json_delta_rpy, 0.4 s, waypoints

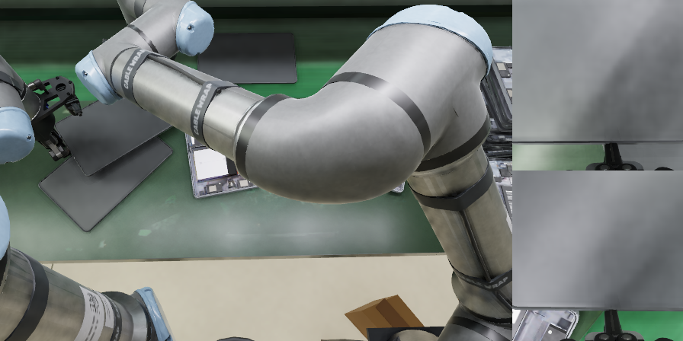R 617 184 44, 0 -1 -100, 80 60 0, 0. L 449 406 42, 0 1 -100, -80 -60 0, 0. Camera 80 -4 747, 41 -2 -91, -2 -100 1

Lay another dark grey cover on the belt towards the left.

{"right": {"position": {"x": 16.9, "y": -6.5, "z": 0.7}, "rotation": {"roll": 0.4, "pitch": 0.1, "yaw": -4.5}}, "left": {"position": {"x": 38.4, "y": 2.1, "z": 0.4}, "rotation": {"roll": -0.6, "pitch": -0.1, "yaw": -4.6}}}
